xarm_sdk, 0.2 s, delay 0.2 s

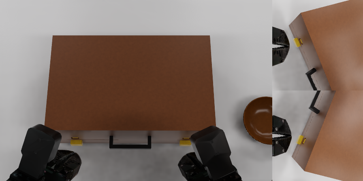R 327 -94 40, 52 24 -82, 44 -90 1, 0. L 324 146 40, 53 -23 -82, -40 -92 0, 0. Camera 159 0 861, 36 2 -93, 3 -100 -1
right.set_servo_cartesian([326.8, -93.6, 39.8, 179.3, -35.0, 26.4])
right.set_gripper_position(0)
left.set_servo_cartesian([323.6, 146.3, 40.3, 179.8, -35.4, -23.3])
left.set_gripper_position(0)

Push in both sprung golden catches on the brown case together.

right.set_servo_cartesian([338.8, -92.5, 29.2, 179.8, -35.3, 26.5])
left.set_servo_cartesian([333.0, 145.0, 29.3, 179.8, -35.3, -23.1])
